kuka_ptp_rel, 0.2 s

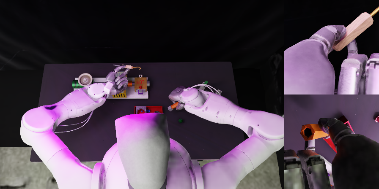R joints 96 -59 -23 111 -94 24 -18, 384 -179 101, -15 -12 -98, -94 -28 17, 17, tips -47 -81 198, -45 -106 197, -28 -77 98, -6 -78 91, 12 -85 82. L joints 98 -44 -36 89 87 14 -7, 559 83 239, 64 -58 50, -1 -66 -75, 10, tips -42 88 191, -44 109 194, -26 79 99, -6 81 93, 13 86 83. Camera 22 17 1262, 35 -1 -94, -3 -100 0

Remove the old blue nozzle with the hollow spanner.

R: PTP_REL {A1 -0.83, A2 -1.31, A3 1.23, A4 0.02, A5 -6.39, A6 2.37, A7 -0.73}
R: GRIP(0.0)
L: GRIP(0.0)
